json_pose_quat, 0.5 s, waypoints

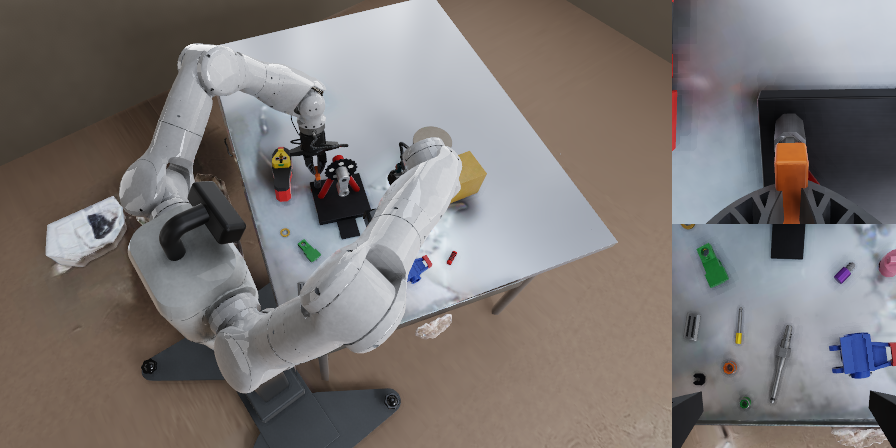R 391 -122 334, -5 21 -98, 94 -32 -12, 89. L 438 260 97, -9 -20 -97, 92 -39 0, 14. Camera -6 -449 1199, 30 41 -86, 81 -59 0
{"right": {"position": [0.391, -0.122, 0.334], "rotation": [0.102, -0.811, -0.575, -0.040], "gripper": 0.089}, "left": {"position": [0.438, 0.260, 0.097], "rotation": [0.060, 0.828, 0.549, -0.094], "gripper": 0.014}}

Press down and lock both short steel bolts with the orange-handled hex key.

{"left": {"position": [0.438, 0.260, 0.089], "rotation": [0.060, 0.828, 0.550, -0.094], "gripper": 0.000}}
